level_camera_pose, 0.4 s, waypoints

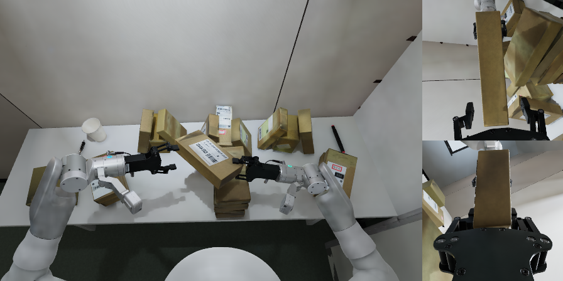R 45 675 294, -97 -23 6, 24 -90 35, 43. L -142 633 308, 89 35 30, -23 91 -35, 70. Camera 1030, -4 87 50, 100 4 0
R511669323403477506524410535043 L464658327589535530477591465070

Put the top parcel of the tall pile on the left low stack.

R511669323403477506524410535000 L478663331589535530477591465071
